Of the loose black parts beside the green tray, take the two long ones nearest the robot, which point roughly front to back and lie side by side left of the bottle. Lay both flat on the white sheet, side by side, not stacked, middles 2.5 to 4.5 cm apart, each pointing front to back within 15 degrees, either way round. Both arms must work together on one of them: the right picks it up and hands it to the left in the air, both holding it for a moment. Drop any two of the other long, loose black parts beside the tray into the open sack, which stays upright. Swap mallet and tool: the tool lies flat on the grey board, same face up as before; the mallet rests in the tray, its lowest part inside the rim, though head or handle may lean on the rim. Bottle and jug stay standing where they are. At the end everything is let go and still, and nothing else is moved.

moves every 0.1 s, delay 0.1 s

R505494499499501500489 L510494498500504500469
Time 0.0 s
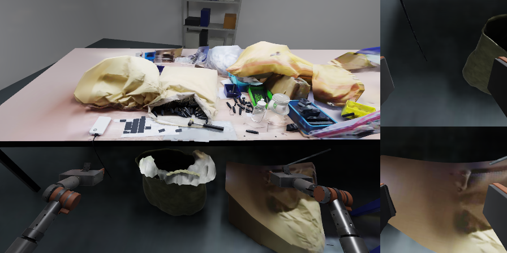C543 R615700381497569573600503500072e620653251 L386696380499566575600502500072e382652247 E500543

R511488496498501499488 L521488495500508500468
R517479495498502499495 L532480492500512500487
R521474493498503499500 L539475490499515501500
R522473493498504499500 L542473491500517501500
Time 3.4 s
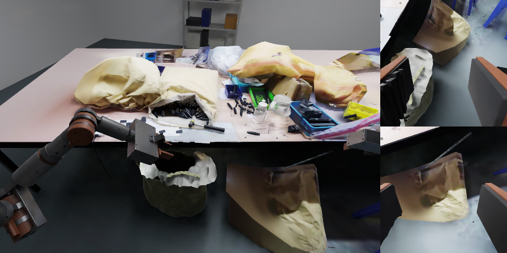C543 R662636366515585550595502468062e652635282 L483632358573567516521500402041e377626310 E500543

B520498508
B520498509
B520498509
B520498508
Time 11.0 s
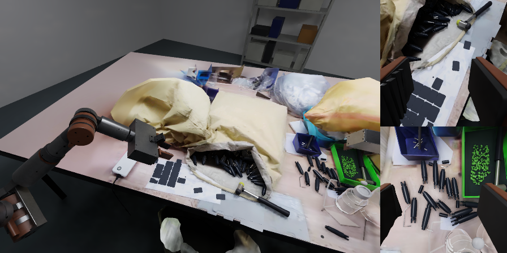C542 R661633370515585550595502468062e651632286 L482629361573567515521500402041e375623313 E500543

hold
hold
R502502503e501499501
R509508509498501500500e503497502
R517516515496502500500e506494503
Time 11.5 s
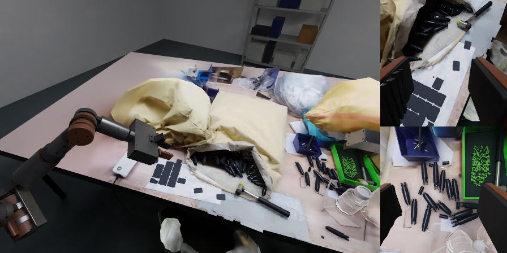C542 R664636372516586548594501467062e652631286 L482629361573567515521500402041e375623313 E500543

R526525520496503499500e509493502
R534533522495504498500e510491502
R541540519492505497500e512489504
R546545514491505495500e513488504
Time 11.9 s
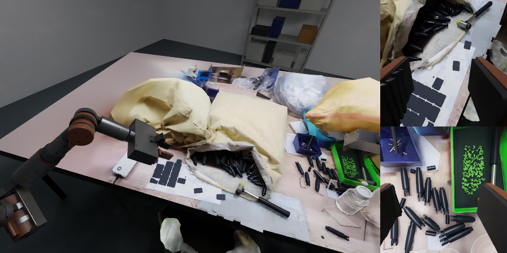C542 R677648380521589541592496462062e655628287 L482629361573567515521500402041e375623313 E500543

R550547508491505494500e513488503
R551547501491505493500e512488502
R549542495491505492500e511489502
R543535490492504493500e509490502
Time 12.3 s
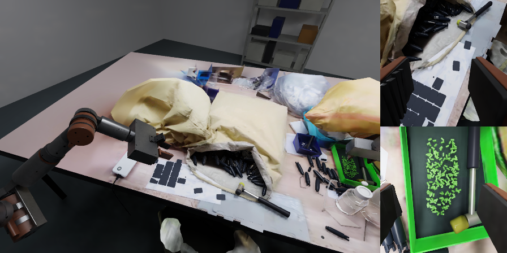C542 R698668382533590527588481457062e660623288 L482629361573567515521500402041e375623313 E500543

R534525490494503495500e507492501
R521514493496501497500e505495501
R508505497e502498500
hold
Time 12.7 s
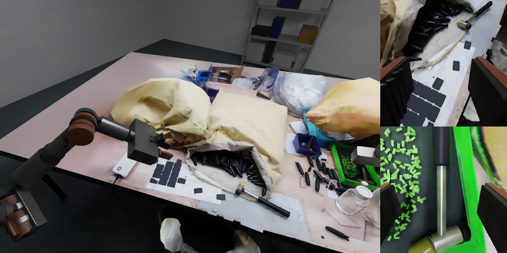C542 R707675379538590521586474456062e662621289 L482629361573567515521500402041e375623313 E500543

hold
hold
hold
R502504502500500500468
R504509503500499500468
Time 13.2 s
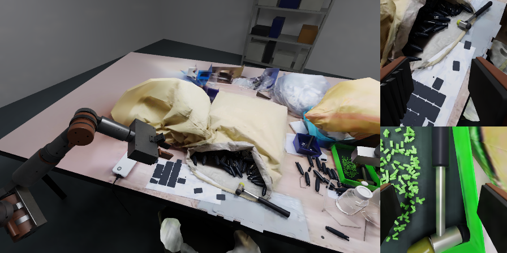C542 R708676379538590521586474456043e662621289 L482629361573567515521500402041e375623313 E500543

R504509502500499500487
R504509501
R504508501
R503508501
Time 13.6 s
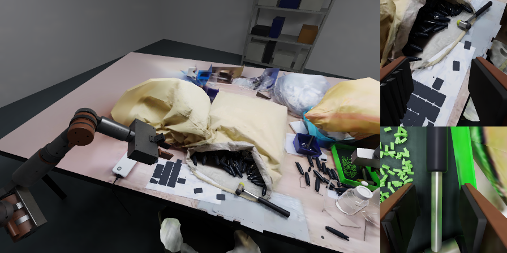C542 R710679380539590522586474457031e662621289 L482629361573567515521500402041e375623313 E500543

R502510499
R502511497500499500500
R502510497
R502508498
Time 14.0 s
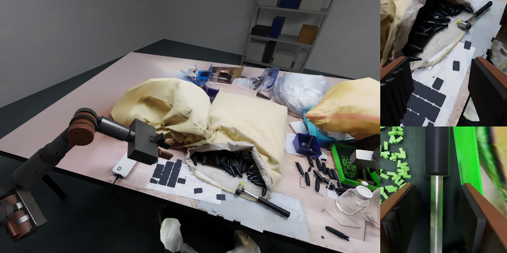C542 R711682380539589523586473457031e661621289 L482629361573567515521500402041e375623313 E500543

R501505499
R501503499
R500502499500500500470
R500501500500500500470
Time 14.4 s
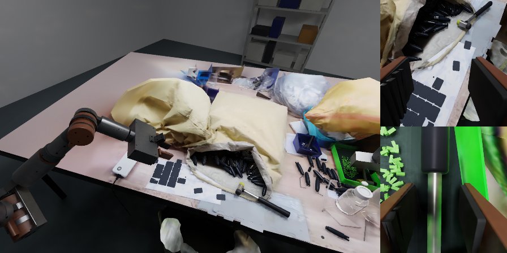C542 R712684380539589523586474457012e661622289 L482629361573567515521500402041e375623313 E500543

R500500500500500500489
R500500500500500500490
R500500500500500500490
R500485500
R502470500
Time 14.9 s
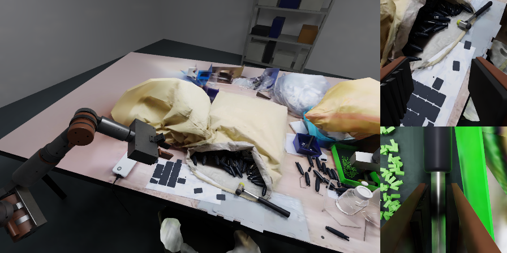C542 R711683379538590522587474458012e662621288 L482629361573567515521500402041e375623313 E500543

R495458499500496499490
R485453496500493499490
R473459491501488500490
R463466488500484500490
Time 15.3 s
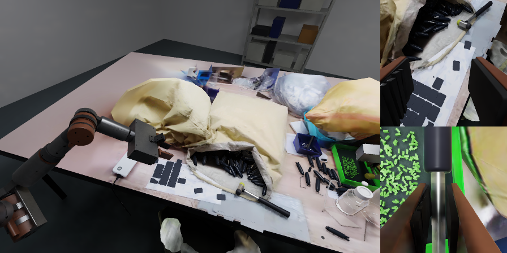C542 R704664378535590527591474467012e667619285 L482629361573567515521500402041e375623313 E500543

R460469486500484499490
R460469487500484499490
R460470486500483500490
R460468487500483500490
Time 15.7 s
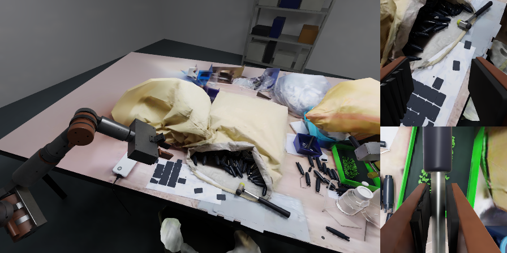C542 R687651372527590535596474491012e671619278 L482629361573567515521500402041e375623313 E500543

R459468487500483499490
R459468489501483499490
R461469490500484500490
R462468491500485500490
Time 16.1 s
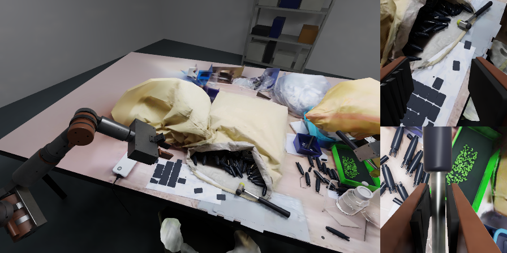C542 R669638366518590540595474515012e673617276 L482629361573567515521500402041e375623313 E500543

R479481496501491500490
R496494500
hold
hold
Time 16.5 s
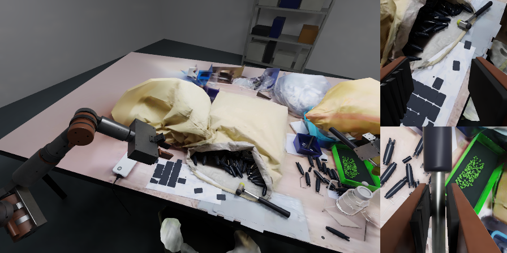C542 R664632365515589542594473523012e674615278 L482629361573567515521500402041e375623313 E500543

hold
R499500500e500500501
R496502502e499500502
R491504505500499501490e498501504
R486505507500498501490e496501505
R481506509501498502490e495502507
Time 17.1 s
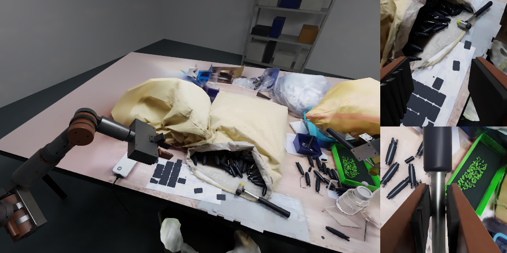C542 R661634366514590542593474525012e673616279 L482629361573567515521500402041e375623313 E500543

R476508511501497502490e494503508
R471509513501496502490e493502510
R466509514501495503490e492502512
R462509514501495503490e491502513
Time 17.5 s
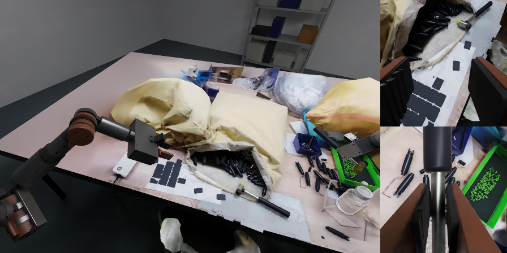C542 R649638371508590544593477530012e670617282 L482629361573567515521500402041e375623313 E500543

R457509515501494503490e490502514
R453508515502493503490e489501515
R449507513502493504490e489500516
R445507511502492504490e488499517
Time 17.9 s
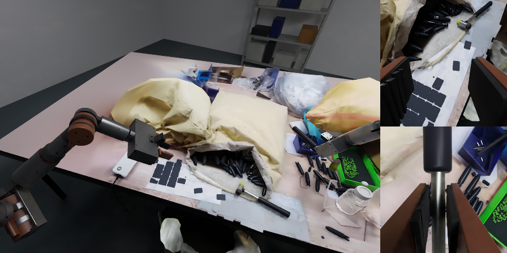C542 R629643377500589546591481538012e666617289 L482629361573567515521500402041e375623313 E500543

R441506510502491503490e487498519
R438504507502491503490e487497520
R437502504503490504490e487495520
R436502501503489503490e488494520
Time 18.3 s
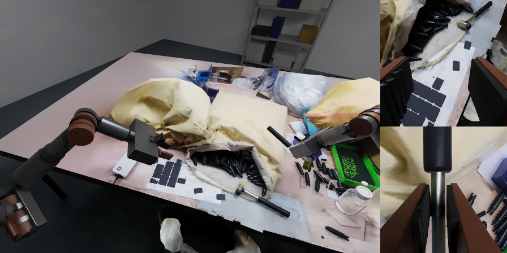C542 R603645380489587548586484549012e661616296 L482629361573567515521500402041e375623313 E500543

R436502496502488503490e487492522
R436500492503488503490e488490522
R438500488503488502490e488488522
R440501484503487501490e488486523
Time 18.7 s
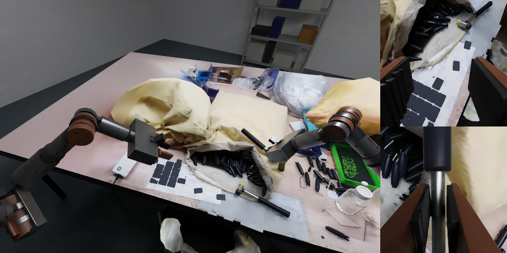C542 R577646376477585548577485563012e656612305 L482629361573567515521500402041e375623313 E500543

R443501481503487501490e488484523
R448502477502487501490e489483522
R454503474502487500490e489481521
R459505472502488499490e490480521
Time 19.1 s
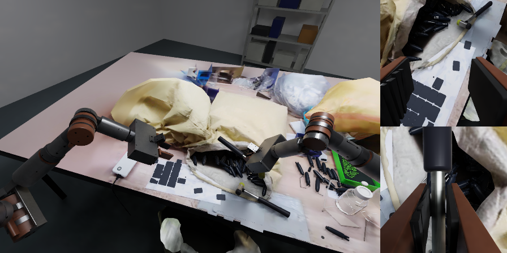C542 R552649364466583545562484577012e651604314 L482629361573567515521500402041e375623313 E500543

R465506471502488499490e491478520
R472508470502487498490e492476519
R479510470502488497490e493475518
R486511470502489497490e493475517
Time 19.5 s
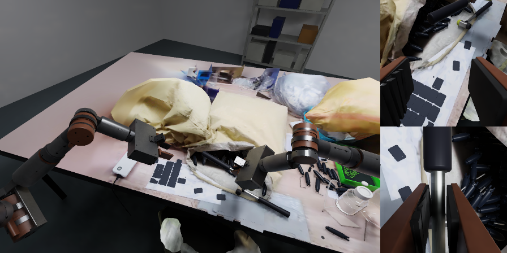C542 R542652353462583541549481585012e648596321 L482629361573567515521500402041e375623313 E500543

R492512472501490496490e494474515
R498513474501490495490e494474514
R502513476501491496490e495474513
R508514478501492496490e496474511
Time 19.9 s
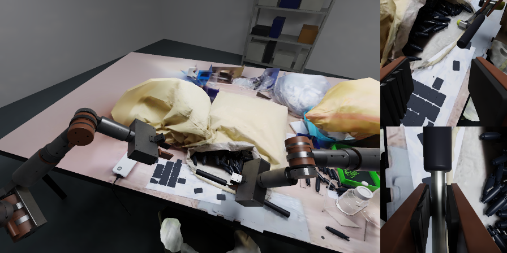C542 R541658341461585536535477591012e645585327 L482629361573567515521500402041e375623313 E500543

R512513481501493495490e496475510
R514512485500494494490e496476509
R515511487500494495490e496477508
R517510489501495496490e498478506
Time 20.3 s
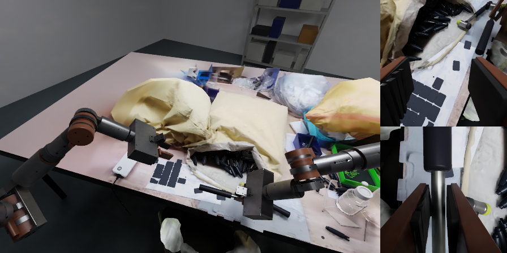C542 R547664334464587533524475594012e644576331 L482629361573567515521500402041e375623313 E500543

R518509492501496496490e498481505
R516507494500497496490e498483504
R514506495500498496490e498486503
R511504497500498497490e498489502
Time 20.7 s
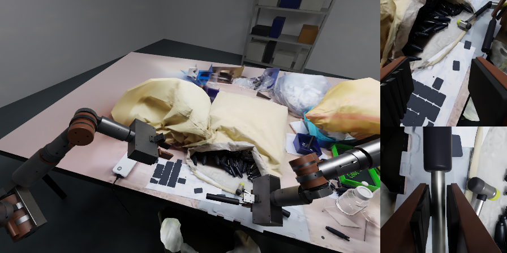C542 R554667331468589532519473594012e643568332 L482629361573567515521500402041e375623313 E500543

R509503498e499491501
R506502499e500495501
R502501499e499499500
hold
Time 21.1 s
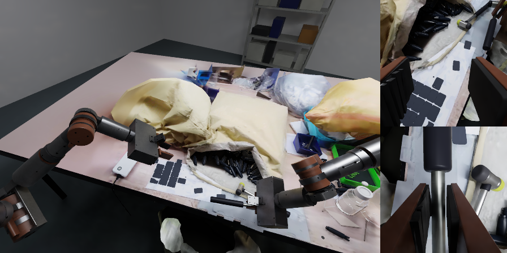C542 R556668330469590531517473595012e643566333 L482629361573567515521500402041e375623313 E500543

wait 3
R499506500
R498511499
R498513499
R498513499
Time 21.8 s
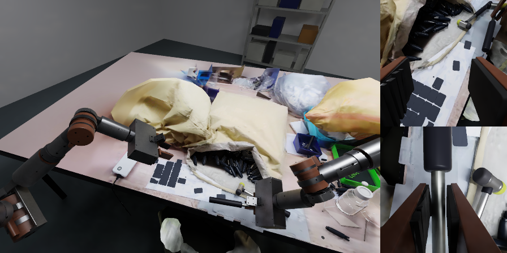C542 R555671330468589532517472595012e641568333 L482629361573567515521500402041e375623313 E500543

R498512500
R498512500e492505503
R498511500e492503503
R498509501
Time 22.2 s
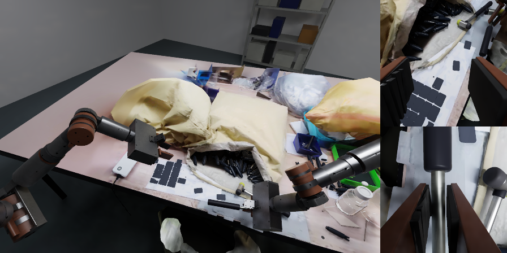C542 R554676330468589532517472595012e639571334 L482629361573567515521500402041e375623313 E500543

R499509501
R499509500
R499509499
R500509499
